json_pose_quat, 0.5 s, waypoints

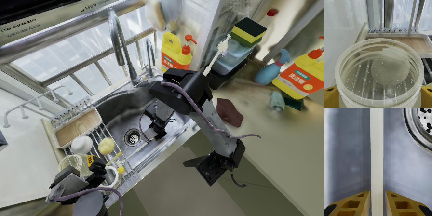R 280 -158 -180, -3 41 -91, 100 6 -1, 15. L 292 132 81, 96 10 -25, 10 -99 -1, 75. Camera 122 -97 533, 36 -27 -90, -60 -80 0
{"right": {"position": [0.280, -0.158, -0.180], "rotation": [0.154, -0.671, -0.712, -0.140], "gripper": 0.015}, "left": {"position": [0.292, 0.132, 0.081], "rotation": [0.037, -0.790, -0.037, -0.611], "gripper": 0.075}}

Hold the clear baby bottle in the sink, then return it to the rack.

{"right": {"position": [0.277, -0.158, -0.180], "rotation": [0.156, -0.671, -0.713, -0.131], "gripper": 0.044}, "left": {"position": [0.290, 0.130, 0.083], "rotation": [0.032, -0.790, -0.033, -0.612], "gripper": 0.094}}
